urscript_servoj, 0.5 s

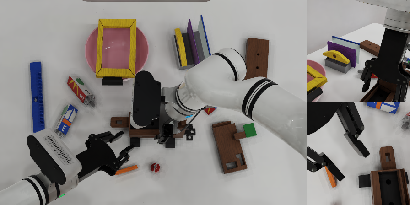R joints 75 108 -153 -37 -80 -54 128, 365 -7 63, 0 25 -97, 100 -1 0, 62. L joints -9 -86 150 94 -157 0 116, 309 71 117, 51 -65 -57, -77 -64 4, 29. Camera 165 5 950, 27 0 -96, 0 -100 0
servoj([1.3084, 1.8917, -2.6720, -0.6460, -1.3879, -0.9388, 2.2395]) # right
rq_move(1) # right
servoj([-0.1608, -1.4940, 2.6113, 1.6342, -2.7321, 0.0058, 2.0321]) # left
rq_move(136) # left

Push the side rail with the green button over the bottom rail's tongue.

servoj([1.2622, 1.5492, -2.5891, -1.0218, -1.2982, -1.0570, 2.3045]) # right
rq_move(0) # right
rq_move(135) # left
